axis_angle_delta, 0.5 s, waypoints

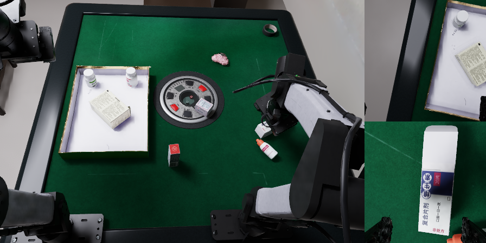R 273 -323 77, 31 -24 -92, -87 -46 -17, 59. L 282 271 288, 41 13 -90, 21 -98 -5, 93. Camera -121 -1 704, 52 -9 -85, -5 -100 7

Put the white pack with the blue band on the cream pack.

right position: -0.2 -0.4 -0.2; rotation: -0.64 0.17 -0.75 1.8; gripper: 5.8
left position: -0.8 0.0 1.6; rotation: -0.24 -0.28 -0.93 12.0; gripper: 9.4
